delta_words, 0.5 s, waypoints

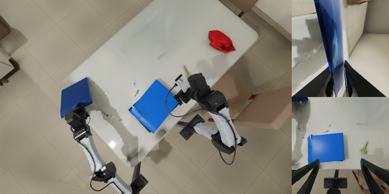R 194 733 145, -34 88 33, 70 0 71, 98. L -448 914 74, -36 59 72, -27 -81 53, 23. Camera 1086, 0 99 14, 100 0 0

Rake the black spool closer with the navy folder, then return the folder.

R right 0 open 1 L right 35 up 2 near 29 tipnear 7 ccw 3 tipright 4 close 23
